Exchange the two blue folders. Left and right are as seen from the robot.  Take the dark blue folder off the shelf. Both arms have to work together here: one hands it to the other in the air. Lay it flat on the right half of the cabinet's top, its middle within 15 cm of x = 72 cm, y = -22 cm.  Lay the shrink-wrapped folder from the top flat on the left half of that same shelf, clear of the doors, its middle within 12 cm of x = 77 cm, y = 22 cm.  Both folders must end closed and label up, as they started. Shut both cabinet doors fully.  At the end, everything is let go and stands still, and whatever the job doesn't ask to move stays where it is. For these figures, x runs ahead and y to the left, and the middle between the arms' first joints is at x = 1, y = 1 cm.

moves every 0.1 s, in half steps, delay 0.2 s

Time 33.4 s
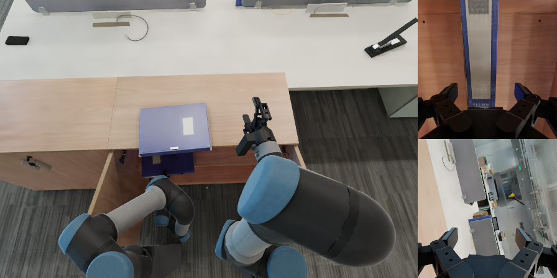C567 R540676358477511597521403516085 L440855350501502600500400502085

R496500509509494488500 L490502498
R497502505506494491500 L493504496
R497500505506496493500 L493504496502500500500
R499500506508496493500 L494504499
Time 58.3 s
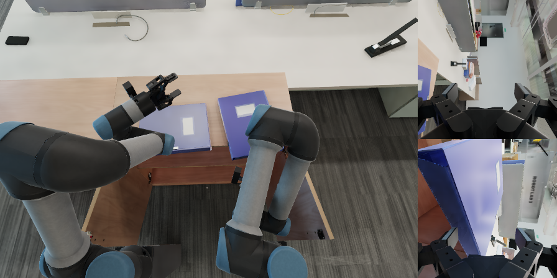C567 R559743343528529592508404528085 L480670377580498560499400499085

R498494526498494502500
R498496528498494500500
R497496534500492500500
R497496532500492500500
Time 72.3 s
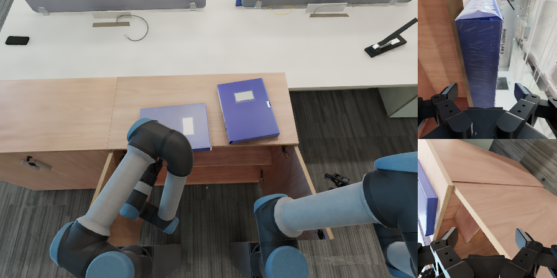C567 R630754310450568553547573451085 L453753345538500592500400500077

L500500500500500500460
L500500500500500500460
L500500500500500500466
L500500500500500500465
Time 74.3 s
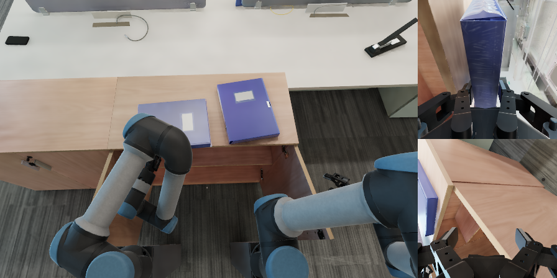C567 R630754310450568553547573451085 L453742345538500592500400500035

hold
L515498499502504502490
L553482491508514510490
L608460477516530522490
L659438457524544532490
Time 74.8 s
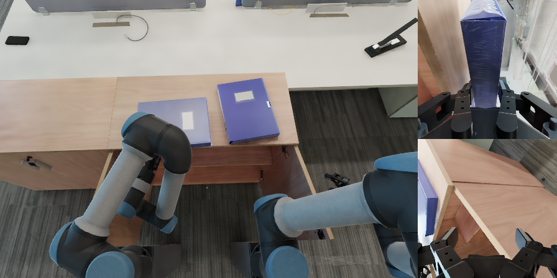C567 R630754310450568553547573451085 L455740345541500591502400499035

L691424432533554536490
L708414405541558538490
L705410378549560536490
L689410360552560532490
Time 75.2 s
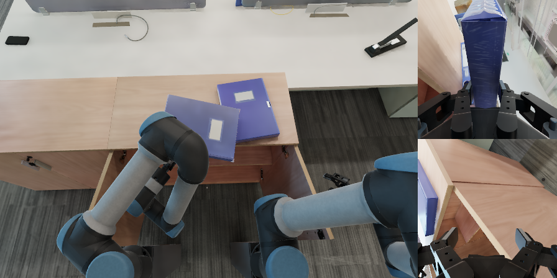C567 R630754310450568553547573451085 L487727334567496574519405477035

L662418352552556524490
L627428360545548518490
L591444383537538510490
L554464424523524505490
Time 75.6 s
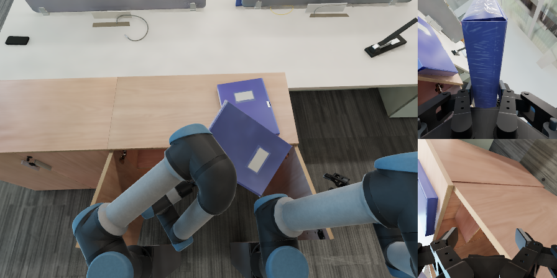C567 R630754310450568553547573451085 L518713308589490544520421442035

L524484464510510502490
L506494491
hold
hold
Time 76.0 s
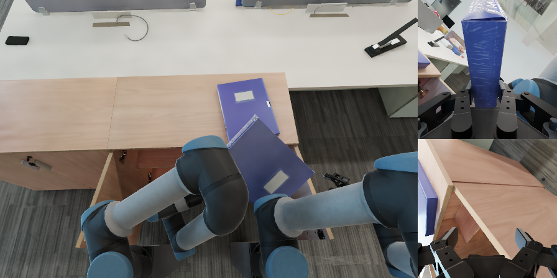C567 R630754310450568553547573451085 L525709299594489534516428432035

hold
L504520501499502504490
L517584506494506517490
L526672510484510535490
L523752507474512552490
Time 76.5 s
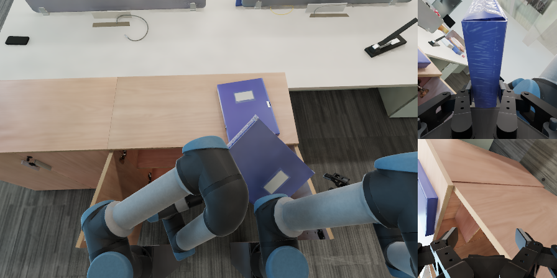C567 R630754310450568553547573451085 L525711299594491533516428433035

L503800497465514558490
L493704494475510538490
L473702484474510535490
L457704472471510537490
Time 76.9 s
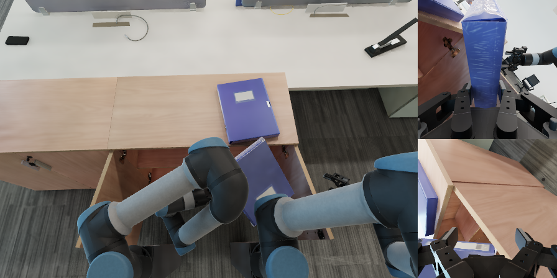C567 R630754310450568553547573451085 L528759299594527523535425444035

L441742460464510541490
L454656467474506527490
L475572484487502512490
L493520496
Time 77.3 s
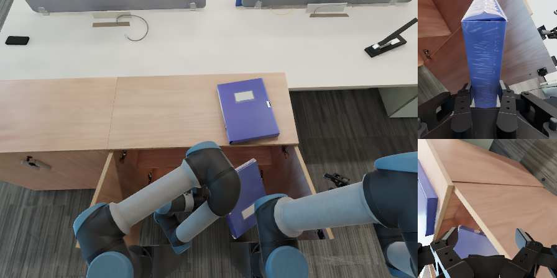C567 R630754310450568553547573451085 L520792294587549511548425455035

L498504500
L498504500
L498504500
L498504500
hold
L496508507500496500490
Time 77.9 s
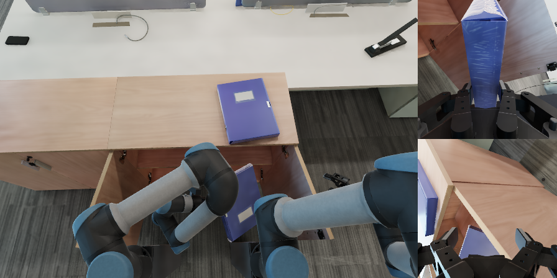C567 R630754310450568553547573451085 L519794293586550510549425456035

L491524533499486496490
L479546569496472491490
L460568606493458484490
L438584632493446478490
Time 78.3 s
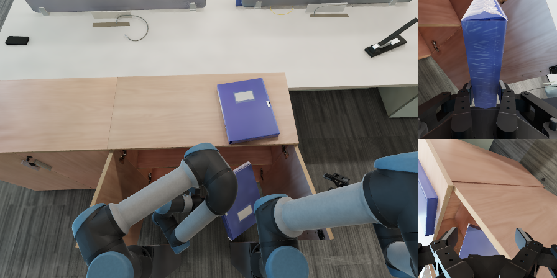C567 R630754310450568553547573451085 L518797297586549514550424459035

L412596648492436472490
L382602652491430467490
L355604648492428463490
L331600633495428460490
